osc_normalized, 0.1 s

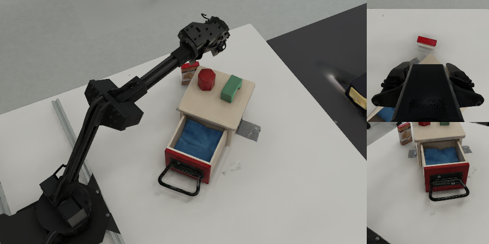R 417 188 184, 2 38 -92, 100 1 2, 55. Camera 98 -405 977, 21 48 -85, 91 -42 -1

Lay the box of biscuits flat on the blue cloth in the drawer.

[-0.001, 0.059, -0.060, 0.022, -0.005, -0.048, -0.99]
